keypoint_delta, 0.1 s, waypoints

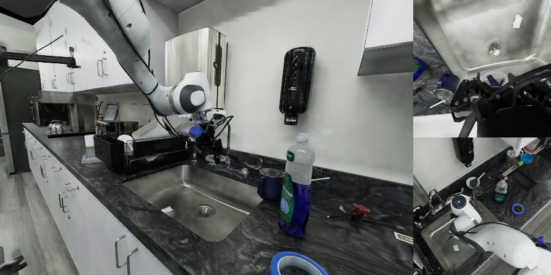R 26 208 680, 21 96 16, -60 0 80, 81. Camera 471, 1 16 99, 100 -3 0

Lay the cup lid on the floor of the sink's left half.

R436578546478499541516500467
